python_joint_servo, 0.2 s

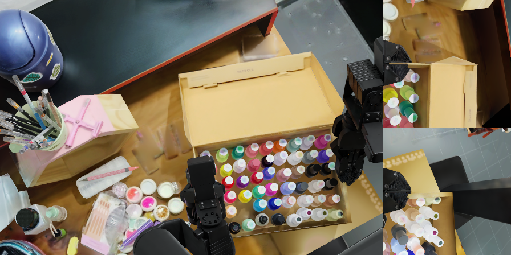R joints -58 -62 89 -103 -5 -33 81, 197 -186 100, -58 20 -79, 33 94 0, 2. L joints -4 42 -38 -136 80 47 67, 347 90 101, 61 -15 -78, -24 -97 0, 3. Camera 220 161 1203, 19 -9 -98, -42 -91 0
right.servo_j([-1.017, -1.087, 1.562, -1.805, -0.082, -0.584, 1.409])
right.gripper.move(0.002)
left.servo_j([-0.069, 0.732, -0.659, -2.366, 1.398, 0.818, 1.161])
left.gripper.move(0.003)

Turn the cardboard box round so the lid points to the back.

right.servo_j([-1.023, -1.068, 1.565, -1.785, -0.082, -0.612, 1.430])
right.gripper.move(0.000)
left.servo_j([-0.032, 0.734, -0.654, -2.387, 1.397, 0.793, 1.200])
left.gripper.move(0.000)
